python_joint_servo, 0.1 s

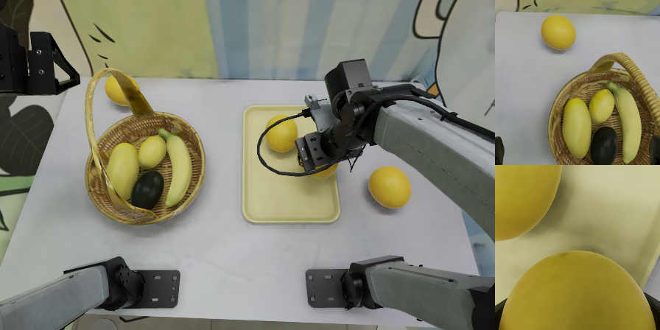R joints 10 84 51 -47 -5 -7, 269 -166 59, 17 12 -98, 30 -95 -7, 76. L joints 13 77 99 -84 7 11, 275 273 308, 49 -2 -87, 0 -100 2, 98. Camera 34 -15 577, 38 1 -92, -1 -100 -1
right.servo_j([0.174, 1.458, 0.895, -0.817, -0.092, -0.114])
right.gripper.move(0.076)
left.servo_j([0.223, 1.336, 1.730, -1.465, 0.121, 0.190])
left.gripper.move(0.098)

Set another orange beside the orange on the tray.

right.servo_j([0.174, 1.449, 0.897, -0.816, -0.095, -0.115])
right.gripper.move(0.071)
